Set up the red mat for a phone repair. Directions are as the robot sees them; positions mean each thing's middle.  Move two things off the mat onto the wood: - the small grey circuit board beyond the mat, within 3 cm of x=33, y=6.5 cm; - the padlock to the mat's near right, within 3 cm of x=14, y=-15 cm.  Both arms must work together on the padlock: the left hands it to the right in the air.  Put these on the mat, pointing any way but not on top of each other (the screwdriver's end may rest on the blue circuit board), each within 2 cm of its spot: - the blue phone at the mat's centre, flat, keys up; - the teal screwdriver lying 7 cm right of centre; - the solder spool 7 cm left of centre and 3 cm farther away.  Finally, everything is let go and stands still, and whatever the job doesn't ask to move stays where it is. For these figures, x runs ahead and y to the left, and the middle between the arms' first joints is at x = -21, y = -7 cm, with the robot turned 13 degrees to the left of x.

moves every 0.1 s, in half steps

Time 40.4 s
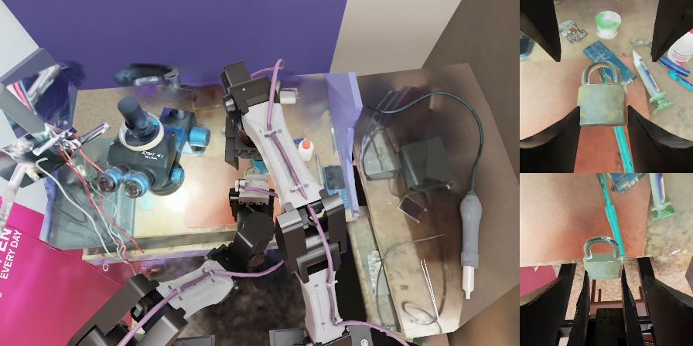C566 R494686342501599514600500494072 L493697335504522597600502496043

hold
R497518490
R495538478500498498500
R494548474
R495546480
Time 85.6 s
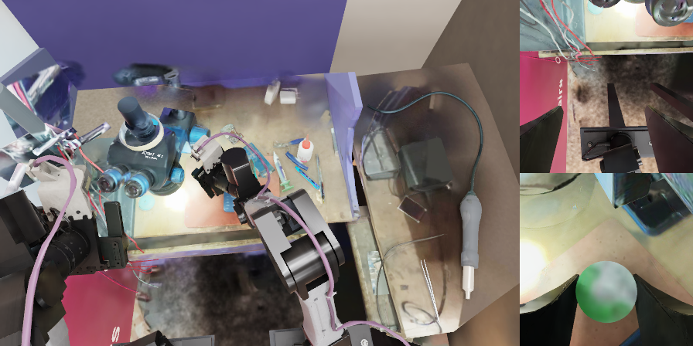C566 R460716352428540556562503578056 L430651292498578562600499504079

R500496502500500502513
R502500498
R502502496
R502502496
R502504496
R525492479
R546482461500500500500
R555476451
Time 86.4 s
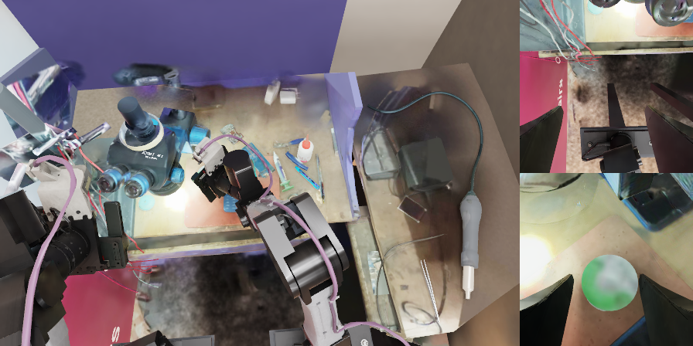C566 R463714349427540556562503578063 L430651292498578562600499504079

R565470452500500500500
R571474448496502498500
R576482440494502496500
R577482445490508495500
R581482451488514493500
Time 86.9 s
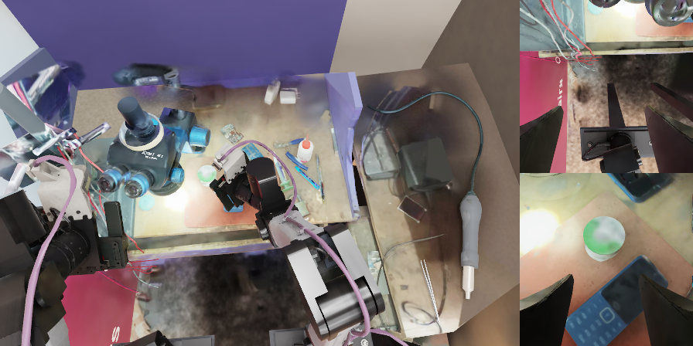C566 R475706341430541559566505575063 L430651292498578562600499504079

R583480457486518493500
R585478459486522493500
R587478461486524493500
R585482461486524493500
R592460468486530493500
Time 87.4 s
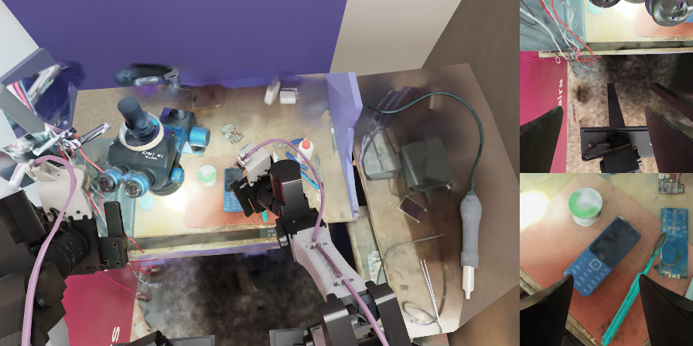C566 R490698334440549563575508566063 L430651292498578562600499504079

R600440470487534491500
R604416476489538491517
R601394486494538492517
R597394484492540492510
R595400480489540491500
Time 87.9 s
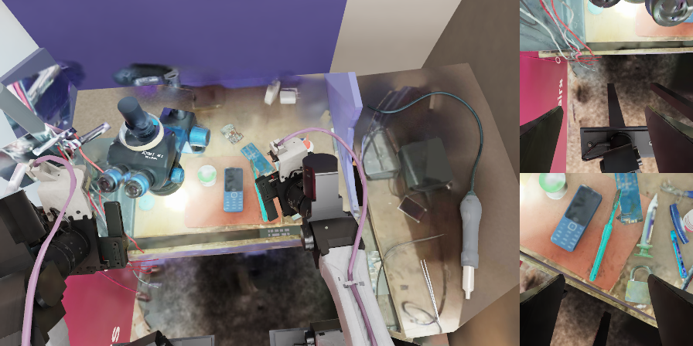C566 R509680326458561568588509546080 L430651292498578562600499504079

R593414482483542489500
R591424485477542489500
R591420483477544489500
R593416484479544487500
R589414481483542487500
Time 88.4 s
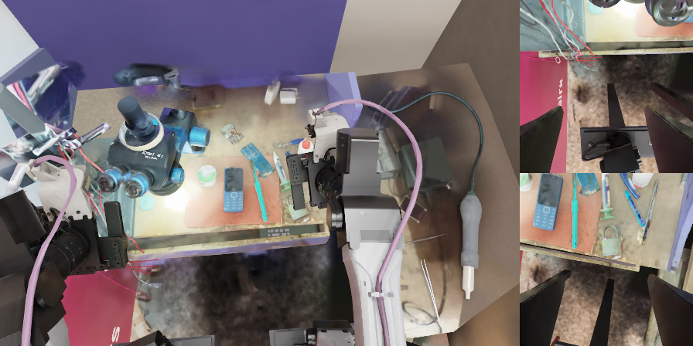C566 R524663322478573565597508523080 L430651292498578562600499504079

R585414483485538487500
R569436486489530489500
R555456491491524489500
R535484492492516494500
R522498495492510496500
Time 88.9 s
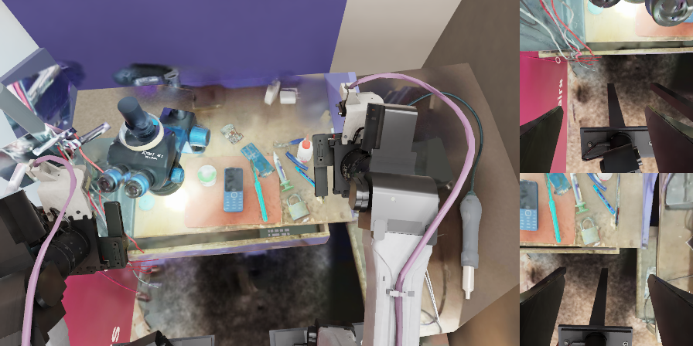C566 R535648320493577563600503507080 L430651292498578562600499504079

R514508493492508498500
R512508493494506500500
R510508493494506500500
R510508493494506500500
R510508493494506500500
R510508493494506500500
R510508493494506500500
R510508493494506500500
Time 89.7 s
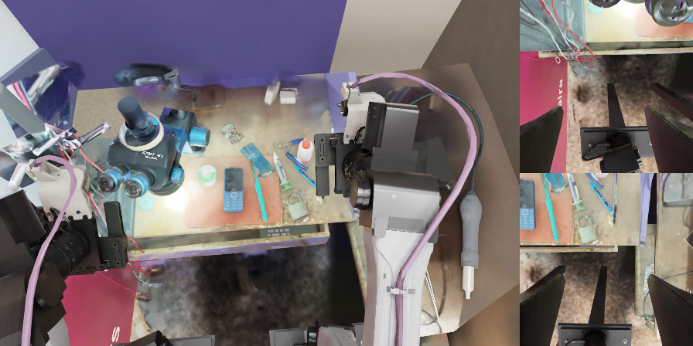C566 R536648319495578562600502506080 L430651292498578562600499504079

R508508494496504500500
R504504496
R502504498
R500504498
R500504498
R500504498
R500504498
R500504498
R500504498
R500504498
R500504498
R500504498
R500504498
R500504498
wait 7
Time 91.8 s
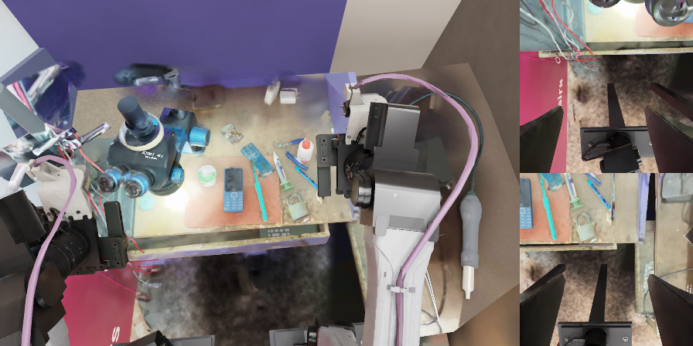C566 R537649319496579561600502504080 L430651292498578562600499504079

hold
hold
hold
hold
hold
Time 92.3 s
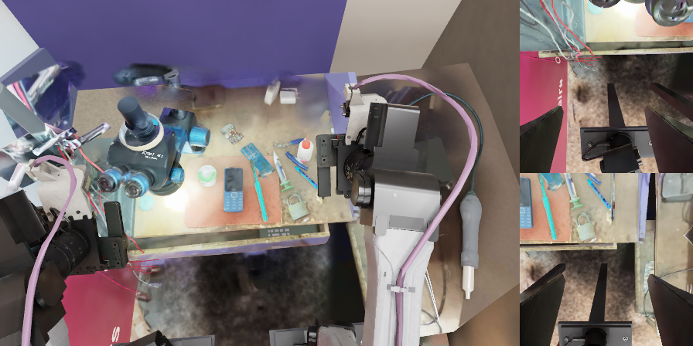C566 R537649319496579561600502504080 L430651292498578562600499504079

done
